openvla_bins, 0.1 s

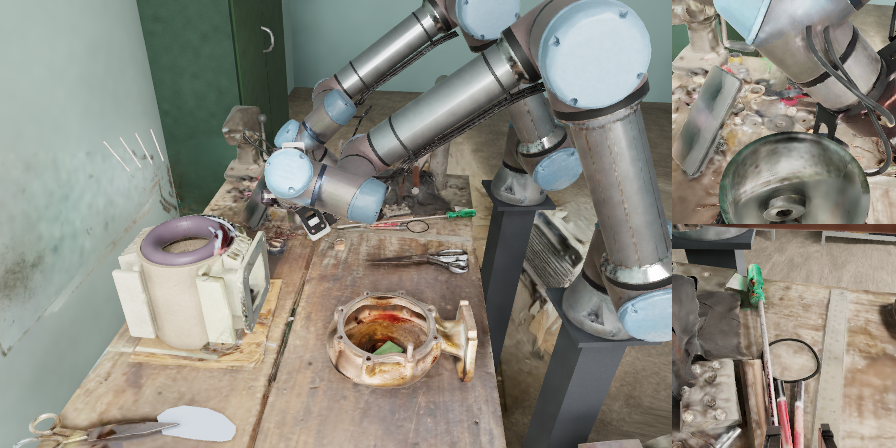R 105 -28 1289, 71 59 39, 3 53 -85, 25. L -79 -45 1092, -2 12 99, 100 -2 2, 64. Camera 713, 0 -84 -53

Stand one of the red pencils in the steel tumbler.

139 130 129 128 128 128 33 128 128 128 128 128 128 72
